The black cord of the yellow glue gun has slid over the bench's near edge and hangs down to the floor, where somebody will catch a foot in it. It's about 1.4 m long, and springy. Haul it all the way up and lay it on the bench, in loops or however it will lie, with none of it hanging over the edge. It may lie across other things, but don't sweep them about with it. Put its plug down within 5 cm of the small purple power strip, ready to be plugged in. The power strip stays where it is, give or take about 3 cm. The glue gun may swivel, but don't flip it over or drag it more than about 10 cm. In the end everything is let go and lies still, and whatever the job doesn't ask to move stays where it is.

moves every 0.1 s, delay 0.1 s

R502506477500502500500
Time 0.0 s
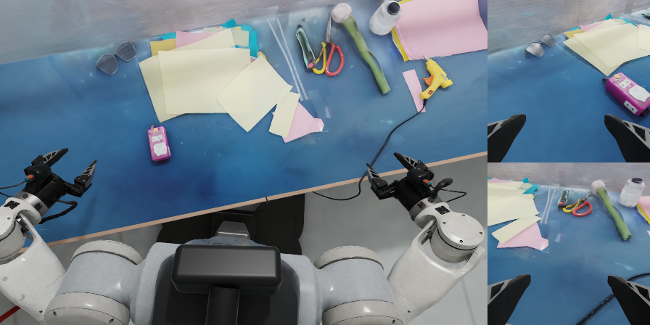C583 R600700276473560575594499535083e566676167 L397703280531561572592499461082e425676171

R504512453500503500500
R506516440498505500492
R506515441498505500492e470471466
R505520444499504500492e474469469
R506529443498505500500
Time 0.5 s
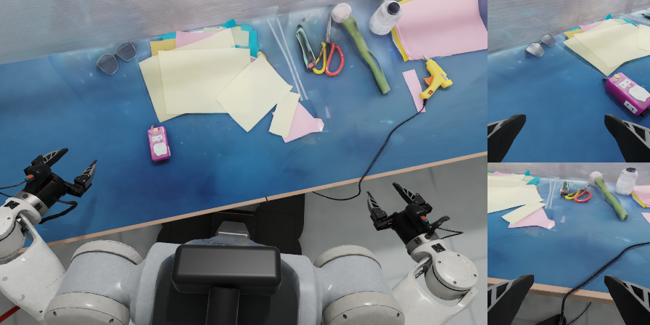C583 R602707250477559577595498530074e553669157 L397703280531561572592499461082e425676171

R504539453498505501494
R502546462498505501495e485491494
R498554475499505502494e492498499
R496559482499505502500
R495560492499504502494
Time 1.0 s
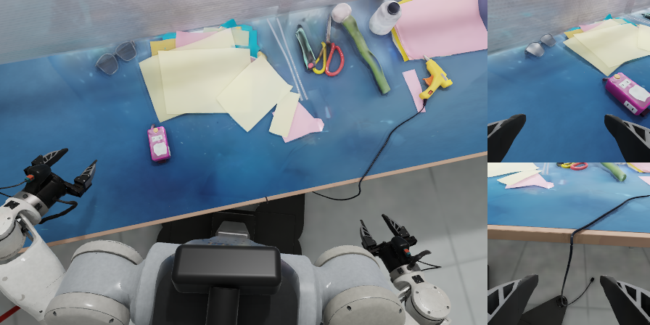C583 R602731233483561578597498522066e545666154 L397703280531561572592499461082e425676171

R495559497500504502495
R495559499500504501493
R495560499499504501495
R495560500500504501494
R495560499500504501500
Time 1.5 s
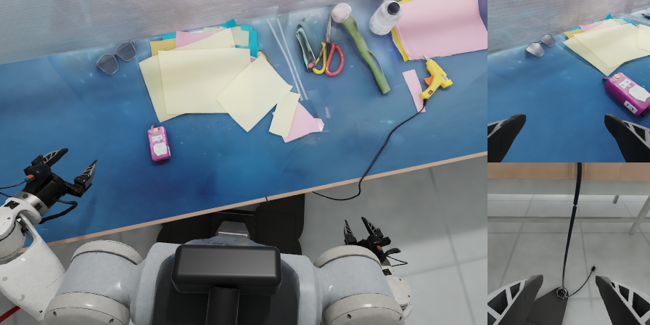C583 R601760232489561578599498516056e547675162 L397703280531561572592499461082e425676171

R494561499499505502494
R495560499499504502495
R496536500
R498512500
hold
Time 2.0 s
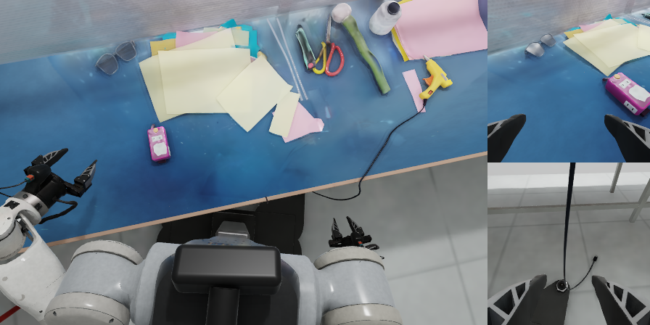C583 R599781231491562578599500511050e552684173 L397703280531561572592499461082e425676171

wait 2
R495511514503506502495
R491522527506511503495
R487527535506512505493
R488527535506511505495
R491524533504506503494
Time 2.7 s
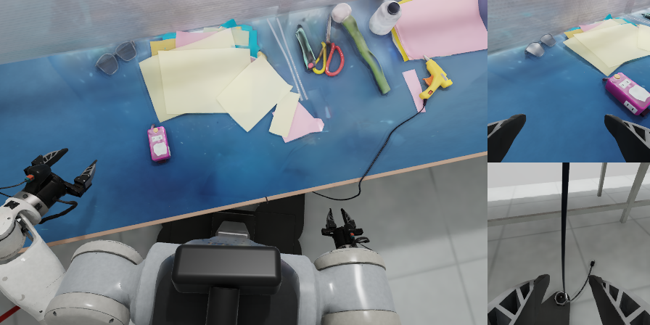C583 R597791243502555584600504495042e553689182 L397703280531561572592499461082e425676171

R494522530
R499516525500500501495
R498513521
R498507511500500500463
R498503504500500500465
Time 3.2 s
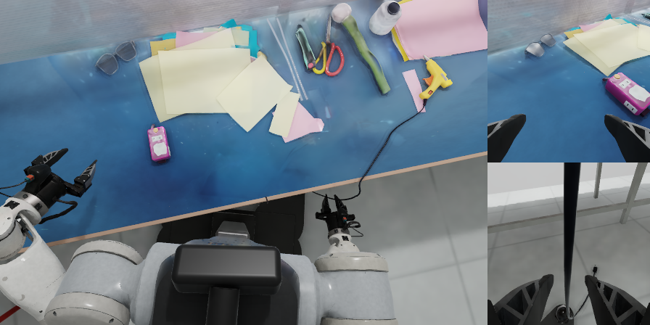C583 R596798255502554584600505494022e558692194 L397703280531561572592499461082e425676171

R499501500499500500479
hold
hold
hold
hold
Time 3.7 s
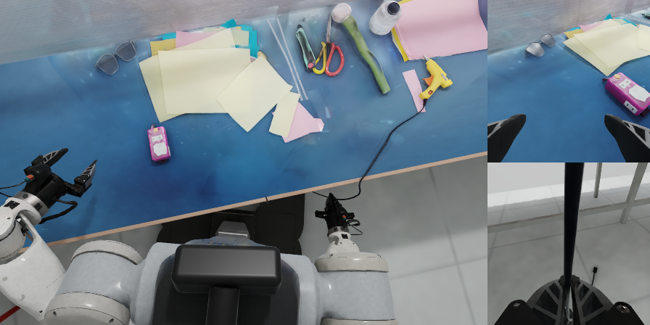C583 R596799255503554584600505494004e558693194 L397703280531561572592499461082e425676171

hold
hold
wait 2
R499478495501496500497
R498455490501492500497
R502443486502491498497
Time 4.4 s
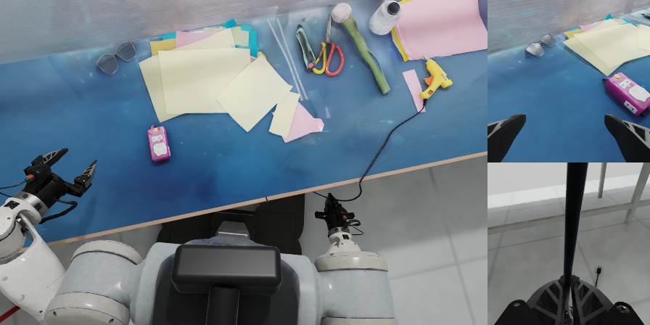C583 R593791253497554584600507499004e554690188 L397703280531561572592499461082e424675171

R504441488502491497497 Le495494495
R501442490501491498497 L522499504498504498500e494492494
R500442491501492499497 L545499506496509496500
R499442493502493502497 L555496509497511495495
R498442494502495505497 L555496508497510495495
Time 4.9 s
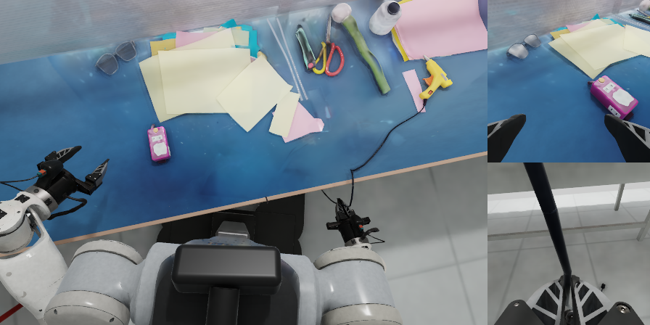C583 R592762249484552584599508514004e545682170 L411702282540563567588493453081e422674171

R497443496502495507497 L555496509496510495494
R496443497502495507497 L555495510497510495500e486499507
R497443500502495506497 L554495510497510495495e485500510
R497443502502495506497 L555496508496511494500
R497444507502495507497 L554495509497511495495
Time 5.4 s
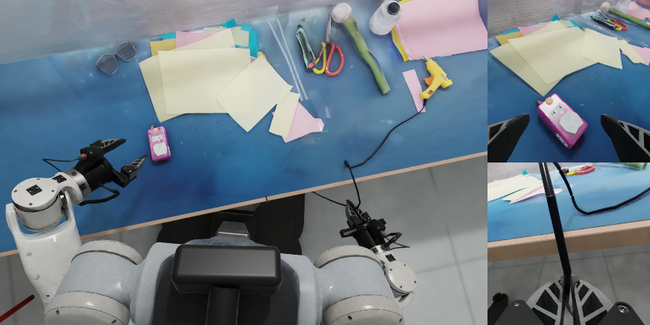C583 R589733248469545584595521523004e546674161 L439701285557562553577481439073e418675176

R497444511502495507497e520483484 L554496509497510495500
R497445518502496508497e526483486 L554496508497510495495
R496449520500496510497 L554496508497510495500
R496450525499496512497 L554497507497510495495
R498450528499497512497 L555498505496510494500
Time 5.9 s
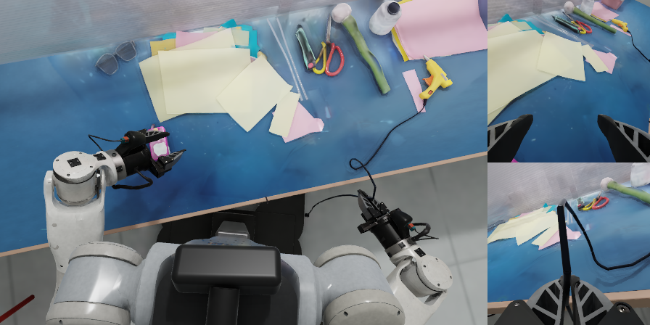C583 R588706257456537582587539529004e556669157 L467699289571559538563471428067e412680189

R498450530500498512497 L554500502496511496500
R499450531500498513497e532500510 L553501500497512497500e467491538
R499450531500498513497e534500512 L552505495498512500495
R498452530499498513497 L552507493499512501495
R498451530500498513497 L553507490498513500494
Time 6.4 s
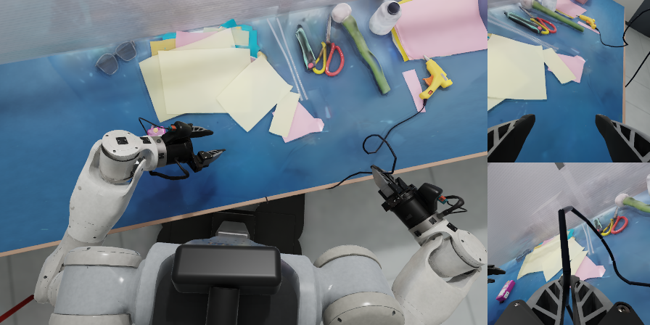C583 R587682272446526580573561530004e572669162 L495699287580557520545465418061e406681209

R498449531501498513497 L551508490498513500500
R499449531501498513497e542484513 L551509490499513500495
R499450530500498513497e549468506 L552508489499512500500
R498456529497498513497 L551508490498512501495e517501547
R497456529497498513497 L551508490498512501500e523501546
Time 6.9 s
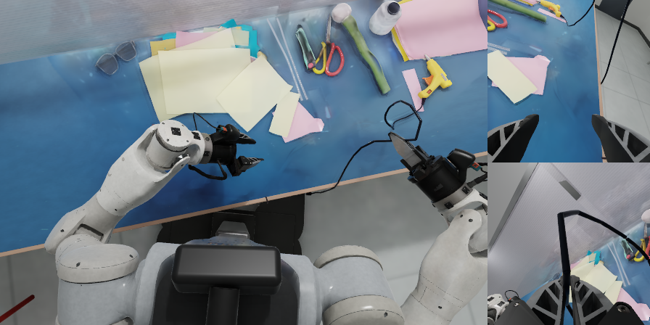C583 R586656288439511578555577532004e589664171 L522703281582557499525463411054e412683231

R498453530499498514497e536475520 L551508491499512501500
R499453530499498514497e537467519 L552509489498513500500
R499455529498498513497 L551509490498513500495
R500454529498499513497 L550510491499512501495
R500453530499499513497e527463524 L550509491499512501494
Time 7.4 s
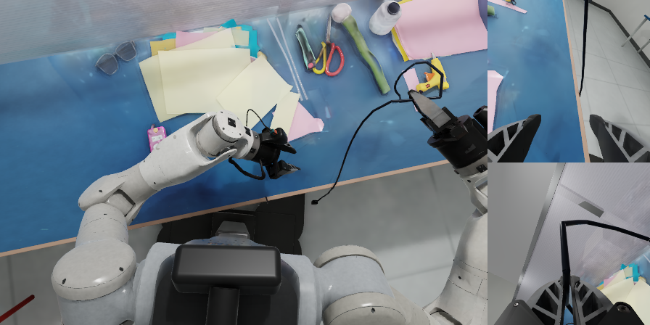C583 R584632303435496576531590531004e606651180 L549706275579557480504462408049e429683250

R500453530499499513497e524464525 L550510491498512500500e541485535
R500474518498499507497 L529508496499506501500e523488522
R501492506 L506506501
R502499501 L498503501
R501498500 L499502500
